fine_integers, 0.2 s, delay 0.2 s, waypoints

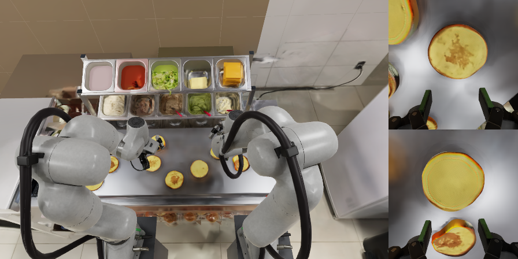R 386 -208 55, -1 -1 -100, 86 -51 0, 69. L 341 251 56, -7 13 -99, -88 -48 0, 70. Camera -184 -38 1189, 54 1 -84, -1 -100 -2
38571,-20775,5456,27280,15454,-179,6915,34083,25097,5616,-26376,15561,1884,6962

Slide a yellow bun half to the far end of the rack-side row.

38731,-20174,4791,27405,15277,-151,6971,33528,25975,5076,-25207,17150,1882,6971
